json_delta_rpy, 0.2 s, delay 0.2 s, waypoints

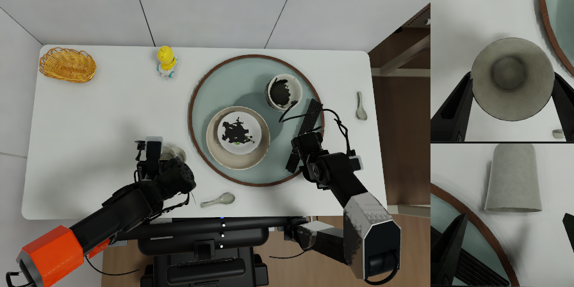R 207 -376 74, 10 -57 -82, -99 -17 0, 87. L 226 114 151, 58 -1 -82, 0 -100 1, 66. Camera 150 7 853, 17 -5 -98, -1 -100 5

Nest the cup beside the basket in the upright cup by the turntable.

{"right": {"position": {"x": 0.6, "y": -0.7, "z": -0.3}, "rotation": {"roll": 0.0, "pitch": 0.1, "yaw": 0.8}, "grip": 0.99}, "left": {"position": {"x": 10.8, "y": -24.1, "z": -15.7}, "rotation": {"roll": 0.7, "pitch": 0.4, "yaw": -0.2}, "grip": 0.28}}
